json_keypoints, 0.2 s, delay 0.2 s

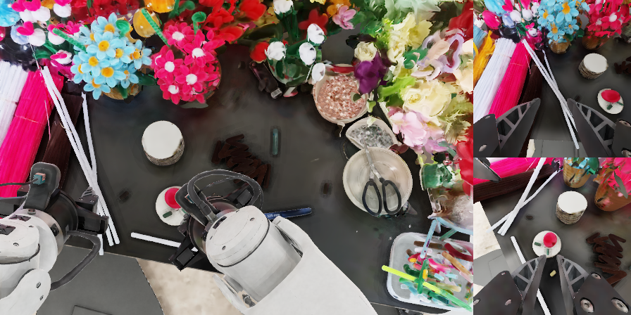R 276 71 39, 29 42 -86, 83 -56 1, 21. L 269 248 84, 55 0 -84, 0 -100 0, 45. Camera 108 -21 1059, 25 5 -97, 18 -98 0
{"right": {"points": [240.7, 20.8, 141.9, 258.8, 82.5, 38.5, 292.9, 59.5, 39.0]}, "left": {"points": [202.9, 247.4, 184.0, 269.0, 215.4, 83.6, 268.9, 280.3, 83.8]}}

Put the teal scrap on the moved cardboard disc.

{"right": {"points": [222.6, -32.0, 184.6, 228.8, 38.3, 81.4, 287.1, -1.0, 82.0]}, "left": {"points": [202.9, 247.3, 184.0, 268.9, 215.2, 83.7, 268.8, 280.2, 83.9]}}
